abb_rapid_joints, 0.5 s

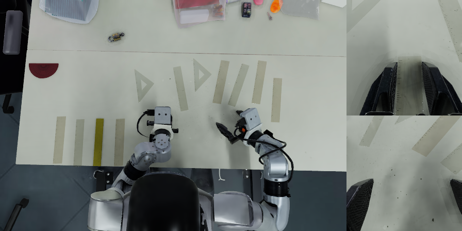R joints 8 -44 -22 -28 44 54 39, 232 -202 46, 60 52 -61, 46 -85 -27, 84. L joints -15 0 -30 -26 -52 59 73, 258 11 11, 71 -4 -70, -5 -100 0, 27. Camera 135 -2 857, 14 -2 -99, -2 -100 2
T_ROB_R: MoveAbsJ [8.0,-44.2,-22.1,-28.1,43.7,53.8,38.8], vmax, fine, tool0;
T_ROB_R: g_MoveTo 84.0;
T_ROB_L: MoveAbsJ [-15.5,0.1,-29.5,-26.3,-52.1,59.3,72.9], vmax, fine, tool0;
T_ROB_L: g_MoveTo 27.0;

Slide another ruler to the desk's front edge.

T_ROB_L: MoveAbsJ [-8.0,2.0,-35.0,-32.3,-50.6,58.2,74.7], vmax, fine, tool0;
T_ROB_L: g_MoveTo 23.1;
